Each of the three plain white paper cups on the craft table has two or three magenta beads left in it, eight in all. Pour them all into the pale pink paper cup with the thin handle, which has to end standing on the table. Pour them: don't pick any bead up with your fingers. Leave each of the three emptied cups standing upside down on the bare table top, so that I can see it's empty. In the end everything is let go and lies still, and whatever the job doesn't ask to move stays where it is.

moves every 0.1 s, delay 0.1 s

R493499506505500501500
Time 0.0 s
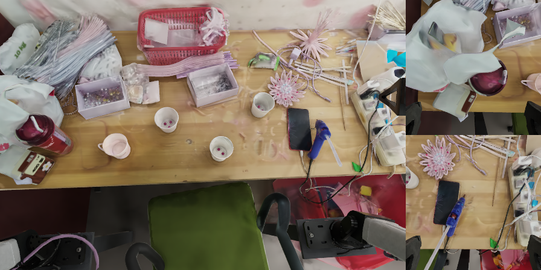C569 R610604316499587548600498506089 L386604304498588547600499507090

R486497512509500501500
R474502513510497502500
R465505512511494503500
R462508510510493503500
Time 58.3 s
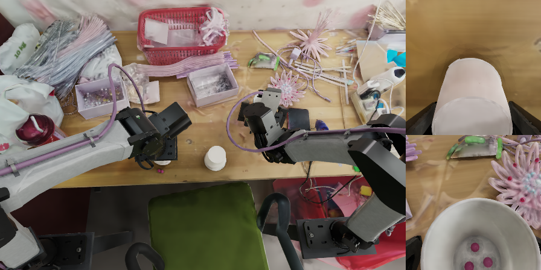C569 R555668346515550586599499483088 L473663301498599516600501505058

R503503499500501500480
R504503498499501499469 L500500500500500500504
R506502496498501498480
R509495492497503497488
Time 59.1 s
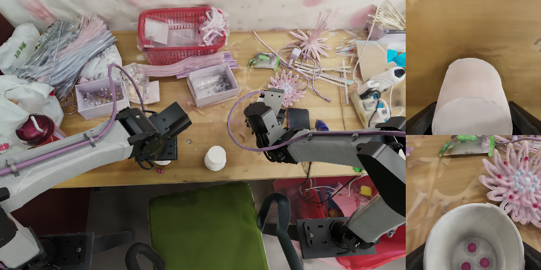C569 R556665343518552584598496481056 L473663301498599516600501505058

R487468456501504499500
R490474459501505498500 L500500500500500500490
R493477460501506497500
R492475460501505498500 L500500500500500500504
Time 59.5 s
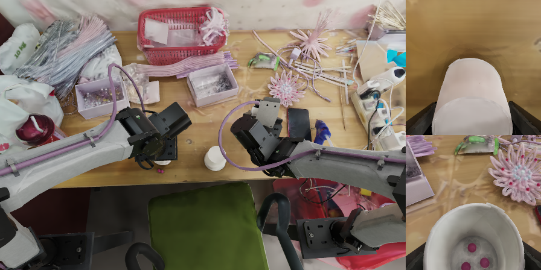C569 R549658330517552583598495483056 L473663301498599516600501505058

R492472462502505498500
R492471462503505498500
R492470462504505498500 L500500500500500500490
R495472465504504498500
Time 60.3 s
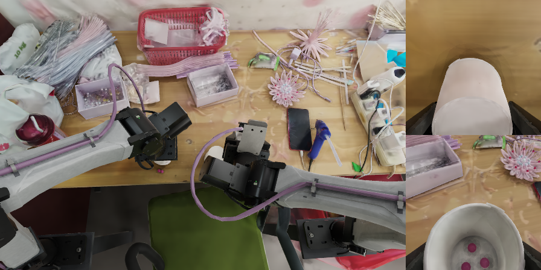C569 R534645308515553584599499483056 L473663301498599516600501505058

R488485468504500497500
R486487468504499497500 L500500500500500500504
R484491468504498496500
R483494469505498496500
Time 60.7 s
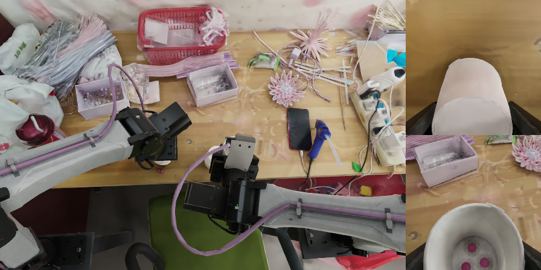C569 R525643298511553584599501486056 L473663301498599516600501505058

R483498468505497495500 L500500500500500500490
R492496478505498495500
R491495480505497496500 L500500500500500500504
R487494479505496497500
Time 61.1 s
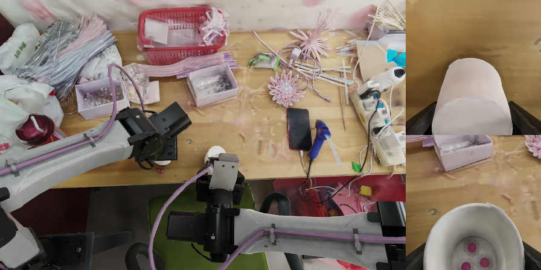C569 R516645288507553585600500491056 L473663301498599516600501505058

R478496474505494497500
R482497477505494496500 L500500500500500500490
R481498480505493497500
R479498483505492497500 L500500500500500500504
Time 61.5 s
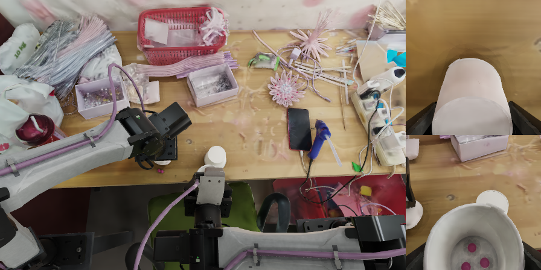C569 R508646281502553585600501497056 L473663301498599516600501505058

R471498480505491499500
R475497483505491498500
R473500483505489498500 L500500500500500500490
R471502486505487497500
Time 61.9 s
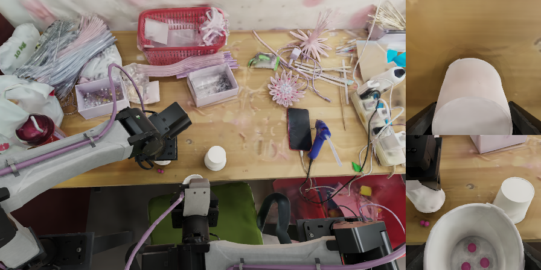C569 R499649275494553585600504505056 L473663301498599516600501505058

R464505486506486498500 L500500500500500500504
R470503487506488498500
R468505487506487499500
R466506487505486499500 L500500500500500500490
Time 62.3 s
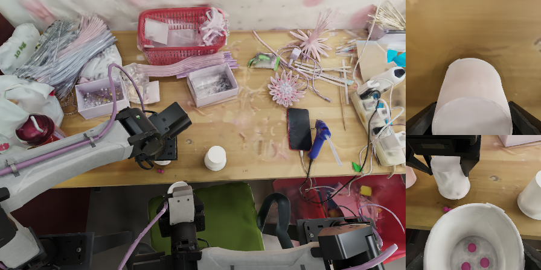C569 R490653271484553584599504516056 L473663301498599516600501505058

R461509486505484499500
R469508488505487499500 L500500500500500500504
R470515488504488499500
R471521488503489500500
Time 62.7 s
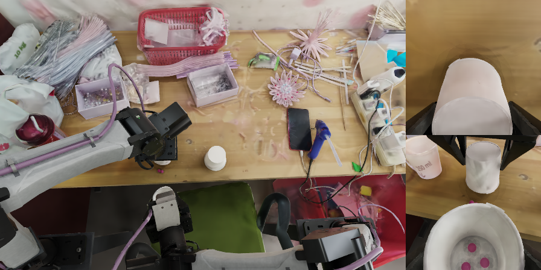C569 R480656269473550582596504529056 L473663301498599516600501505058

R477521490503491500500 L500500500500500500490
R485529493502493499500 L500500500500500500504
R492534496502495499500
R498532497502497499500
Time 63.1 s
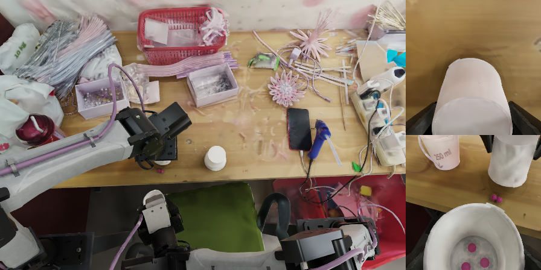C569 R473664267466549581593505536056 L473663301498599516600501505058

R502539500501498497500 L500500500500500500490
R503541502501499497500
R502535502 L500500500500500500504
R504535501501499497500
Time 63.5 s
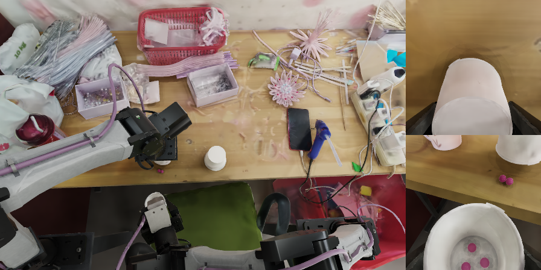C569 R472675267465549580592504538056 L473663301498599516600501505058

R506530503501500497500
R507526504501500497500 L500500500500500500490
R507524504502500497500 L500500500500500500504
R508521504502500496500
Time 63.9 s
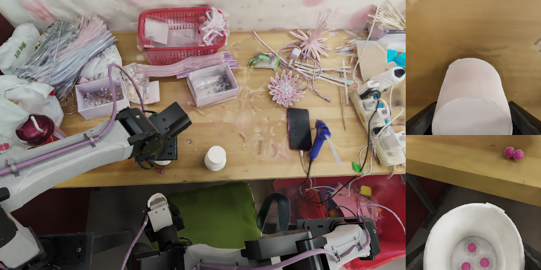C569 R472684268465549580592503539056 L473663301498599516600501505058

R507517502502500496500
R508514502501500496500 L500500500500500500490
R508512503501501496500
R508513503501501496500 L500500500500500500504
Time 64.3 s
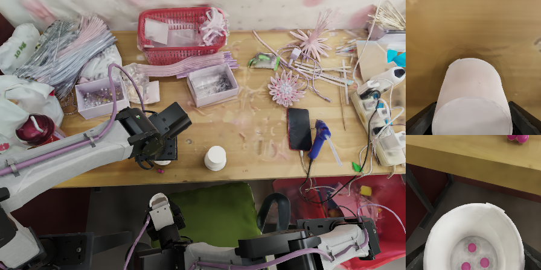C569 R472688268465549580592502539056 L473663301498599516600501505058

R509515503501501496500
R508515503501501496500
R507511502501500497500
R506507502501500497500
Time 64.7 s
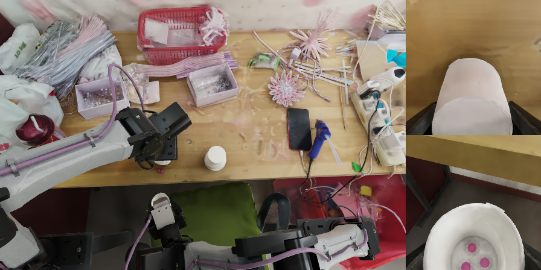C569 R473691269466549580592501539056 L473663301498599516600501505058

R506505501501500497500 L500500500500500500490
R507505501501500497500 L500500500500500500504
R507505501501501496500
R507505501501501496500
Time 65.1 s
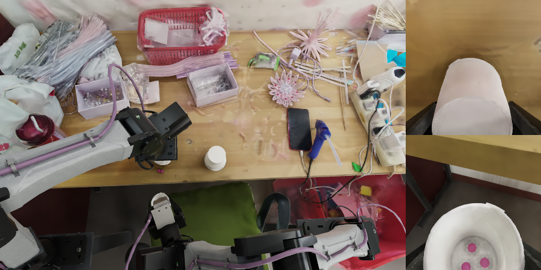C569 R473691269465549580592501539056 L473663301498599516600501505058

R507505501501501496500
R505504501
R503502501 L500500500500500500490
hold
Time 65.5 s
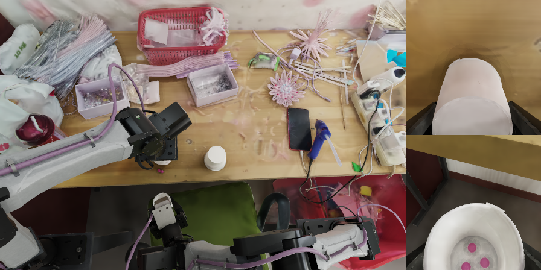C569 R474692269467550580592498539056 L473663301498599516600501505058

L500500500500500500504
R499498500
R499497500
R498497500
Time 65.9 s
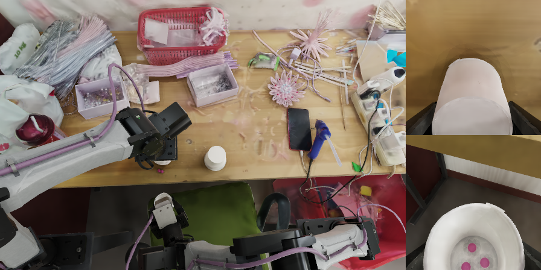C569 R475693269468551580592496539056 L473663301498599516600501505058

R498497500
R498497500
R499498500
R499498500
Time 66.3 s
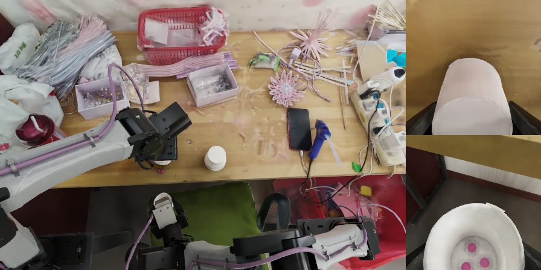C569 R475693269468550580592497539056 L473663301498599516600501505058

hold
L500500500500500500490
R496497505500499501500 L500502502501501499504
R493496509500498502500 L500503504
